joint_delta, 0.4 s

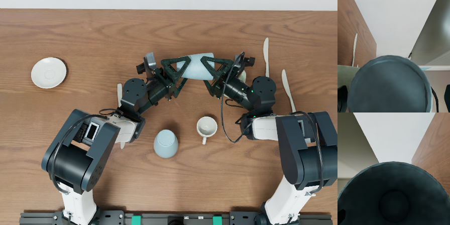R joints 8 111 40 72 -44 91, 426 -75 170, 63 78 0, -2 1 -100, 76. L joints -26 113 44 69 26 -91, 419 -20 173, 64 -77 0, 0 0 100, 92. Camera 28 35 899, 34 -1 -94, 0 -100 1

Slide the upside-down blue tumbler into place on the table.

R500500500500500500493 L497502507492483501499
